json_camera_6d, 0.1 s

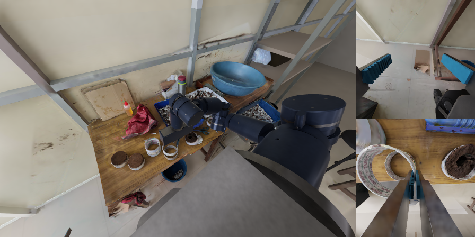R -8 138 634, -2 65 76, 86 -38 34, 4. L -551 555 522, -45 2 89, 78 -47 40, 92. Base. Head -38 50. Camera 656, 1 -65 -76
{"right": {"position": [-0.008, 0.138, 0.634], "rotation": [-0.513, -0.660, 0.549, 0.858, -0.380, 0.344], "gripper": 0.004}, "left": {"position": [-0.551, 0.555, 0.522], "rotation": [-0.430, -0.881, -0.197, 0.784, -0.473, 0.404], "gripper": 0.092}, "base": [0.000, 0.000, 0.000], "head": [-0.664, 0.871]}

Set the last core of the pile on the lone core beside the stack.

{"right": {"position": [-0.008, 0.145, 0.643], "rotation": [-0.512, -0.661, 0.549, 0.859, -0.380, 0.343], "gripper": 0.000}, "left": {"position": [-0.551, 0.555, 0.522], "rotation": [-0.429, -0.881, -0.197, 0.783, -0.472, 0.404], "gripper": 0.092}, "base": [0.000, 0.000, -0.001], "head": [-0.662, 0.870]}
